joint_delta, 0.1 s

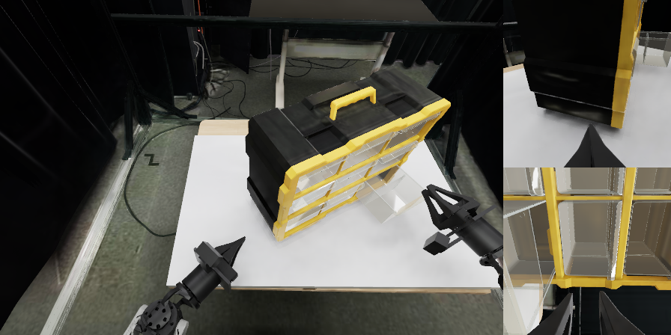R joints 34 -28 -21 124 53 26 7, 445 -334 161, 89 45 -3, 3 0 100, 21. L joints -38 21 -7 -131 10 5 24, 358 87 93, 74 -67 -9, -67 -74 1, 0. Torso joints -485. Camera 159 59 640, 60 1 -80, 0 -100 -1

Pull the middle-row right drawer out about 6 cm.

R422484545495488465538501
